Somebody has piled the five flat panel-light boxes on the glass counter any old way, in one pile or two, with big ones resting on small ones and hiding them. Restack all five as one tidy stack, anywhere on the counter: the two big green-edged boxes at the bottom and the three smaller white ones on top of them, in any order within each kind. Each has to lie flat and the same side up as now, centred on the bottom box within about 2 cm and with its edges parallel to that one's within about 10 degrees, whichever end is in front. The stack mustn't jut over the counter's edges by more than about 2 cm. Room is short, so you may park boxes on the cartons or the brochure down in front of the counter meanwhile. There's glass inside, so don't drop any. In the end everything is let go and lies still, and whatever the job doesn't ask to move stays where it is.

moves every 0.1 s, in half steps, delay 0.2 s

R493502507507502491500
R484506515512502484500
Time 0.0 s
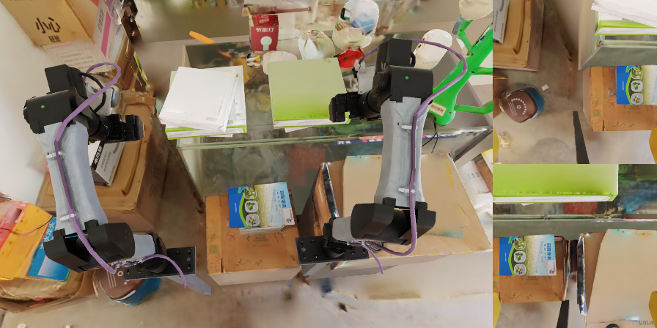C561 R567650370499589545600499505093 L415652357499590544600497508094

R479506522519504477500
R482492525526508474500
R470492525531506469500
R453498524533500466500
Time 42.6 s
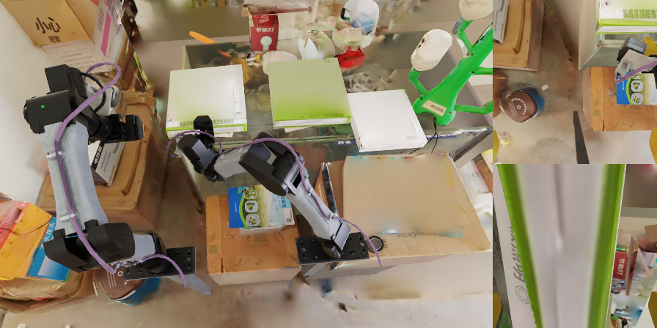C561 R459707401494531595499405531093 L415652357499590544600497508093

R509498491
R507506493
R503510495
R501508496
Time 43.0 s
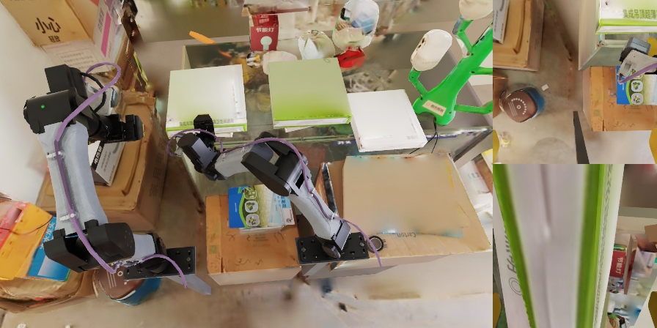C561 R460705400495531595498405531093 L415652357499590544600497508093

R500504498
R500504498
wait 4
R499508506
R498512512
R497514519
R496514525
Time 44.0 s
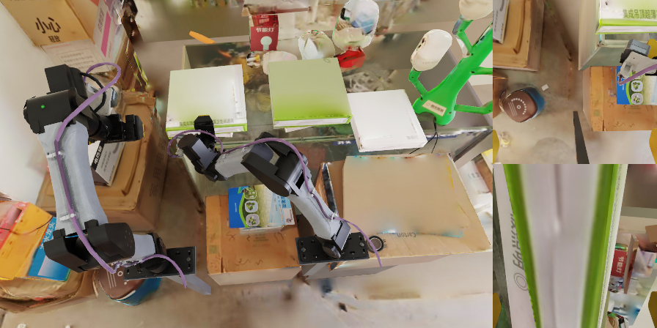C561 R461706400495532595496405532093 L415652357499590544600497508093

R495512531
R491512534
R492514540
R492520540
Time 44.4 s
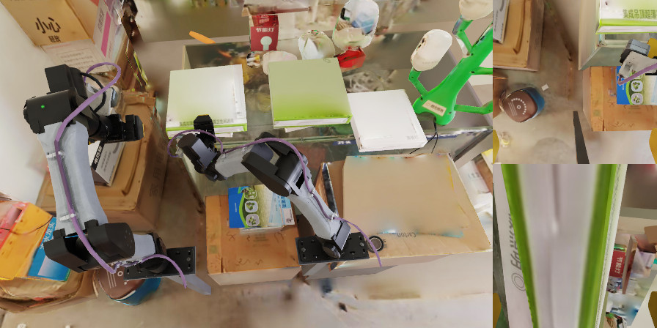C561 R461705400495531595495405531093 L415652357499590544600497508093

R490526538
R490528536
R489528530496496501494
R490530524496496501494
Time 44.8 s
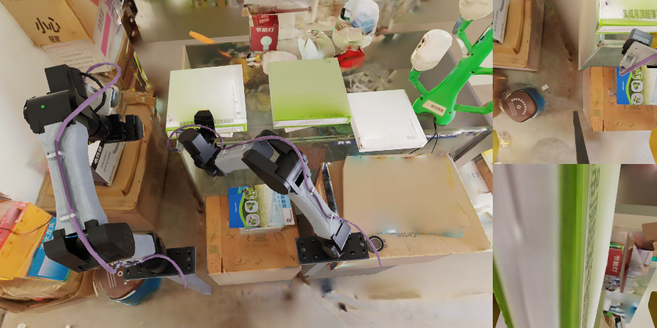C561 R461704404496530595496405530093 L415652357499590544600497508093

R488520524501498504500
R488510526503498506500
R487500522516498510460
R489492518528500512460
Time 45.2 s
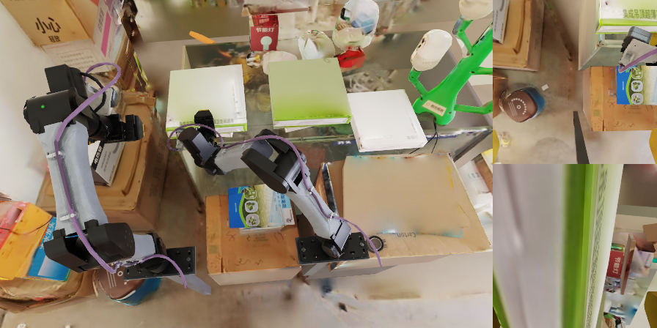C561 R461705405496531595495405531087 L415652357499590544600497508093

R492484511537500514466
R497478507541502516482
R501476504541502514482
R502484500539504514483
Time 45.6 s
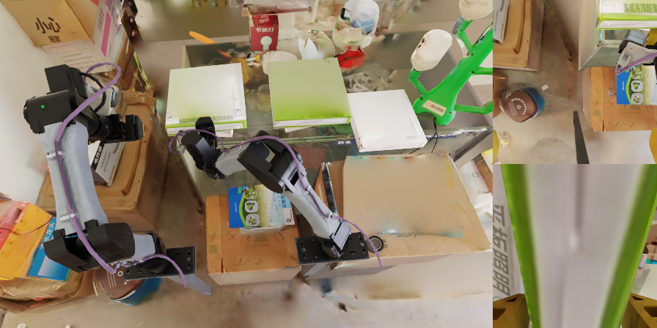C561 R460707406495526596494404526052 L415652357499590544600497508093

R502490489529504514490
R504498477518504511490
R505496469512504510490
R502494463509504509490
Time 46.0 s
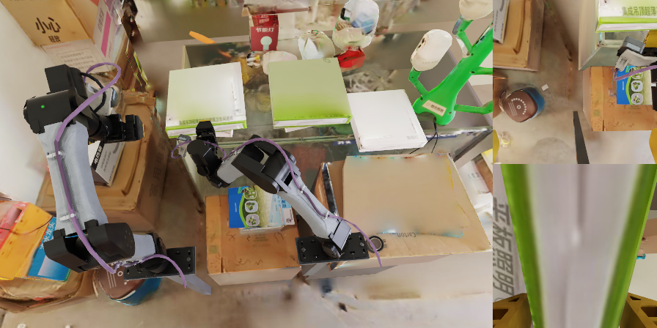C561 R461708404495513599495401512049 L415652357499590544600497508093

R500492460509502507490
R499490458507500505490
R497488458507500503490
R498488460
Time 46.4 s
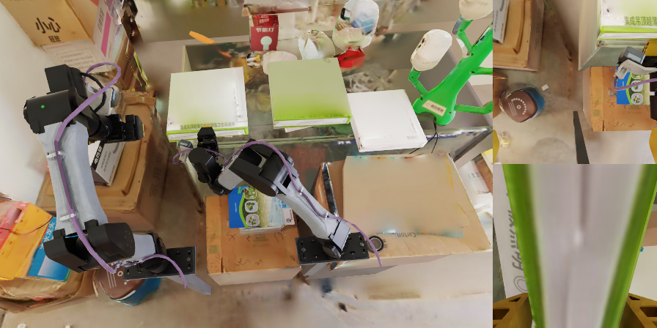C561 R462709399496510599497401510049 L415652357499590544600497508093

R495488466
R494488477
R493488481
R493490479502496502490
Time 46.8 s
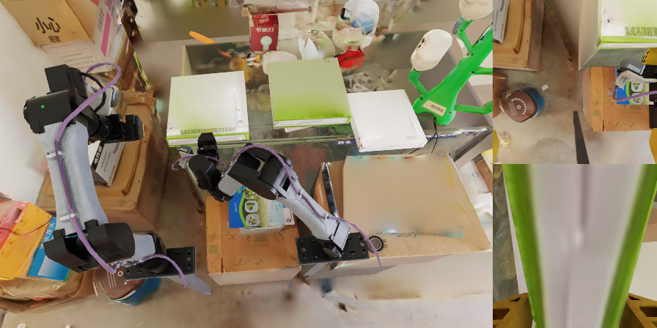C561 R463709394497508600498400508048 L415652357499590544600497508093

R492490475
R490490473500494502490
R490490477500494502490
R489490483500494502490
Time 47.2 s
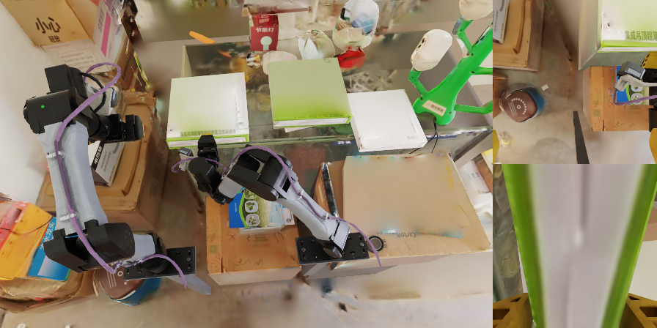C561 R463709392497508600498400508048 L415652357499590544600497508093

R488490488
R488490490
R489490492
R489490492
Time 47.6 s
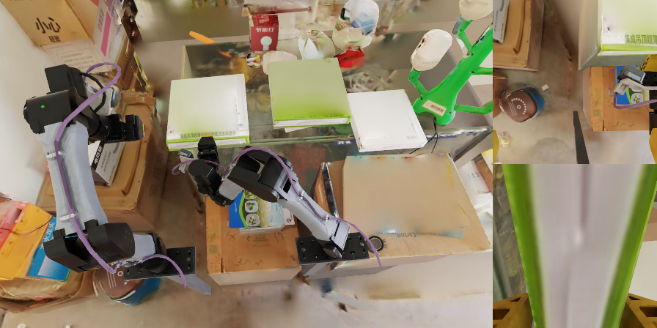C561 R463709390497509600498400508048 L415652357499590544600497508093

R489490492
R489490492
R489490494
R489490498
R492490499
R494490501
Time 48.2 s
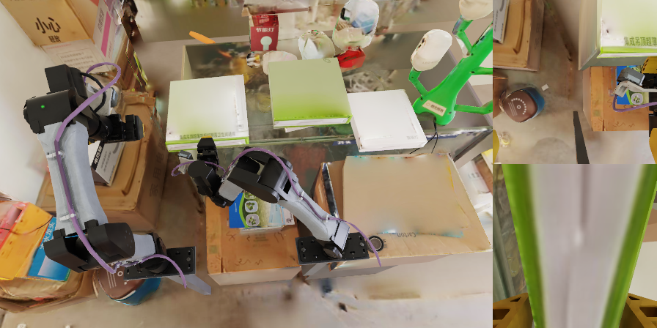C561 R463709389496509600498400509048 L415652357499590544600497508093

R496492503
R496492503
R496492503
R496492503
R496492503
R496492503
R496492503
R496492503
R498494502
R498494502
R498494502
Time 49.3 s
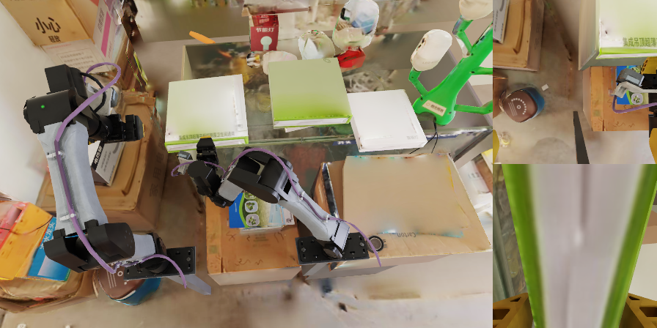C561 R462708389495509600497400509048 L415652357499590544600497508093

R498494502
R498494502
R498494502
R498494502
R498494502
R498494502
R498494502
R498496502
R498490500507500503540
R500486498511500504540
R502492498513502506531
R507514495508504501507
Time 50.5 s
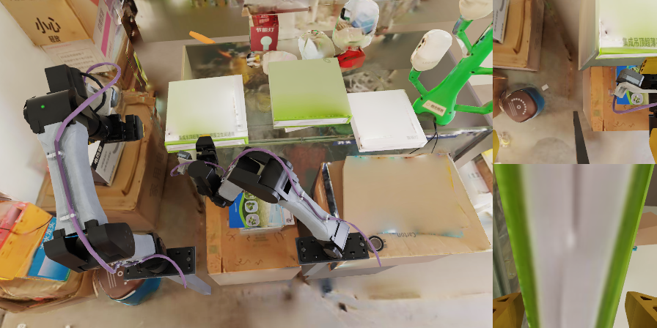C561 R461706389494507600498400507074 L415652357499590544600497508093

R511534494505504495500
R511544492504504497500
R513554494501504496500
R515562495497506494500
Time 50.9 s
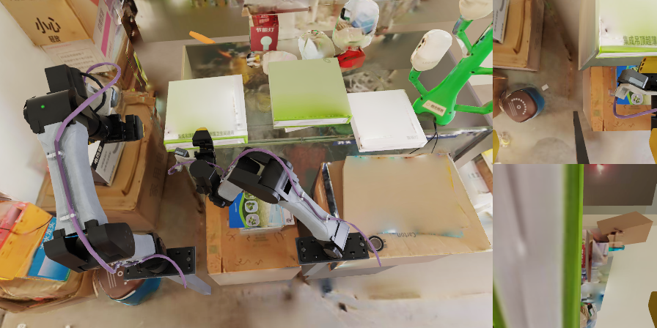C561 R460701389493500600500400500093 L415652357499590544600497508093

R516562485497506494500
R517562479495506495500
R519562477495506495500
R518564475495506493500
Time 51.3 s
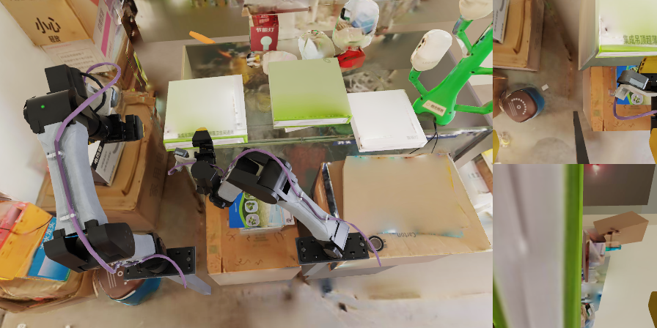C561 R460700388493498600501400498093 L415652357499590544600497508093

R522566474495506493500
R524566474494508491500
R526566476494508491500
R526568484492506491500
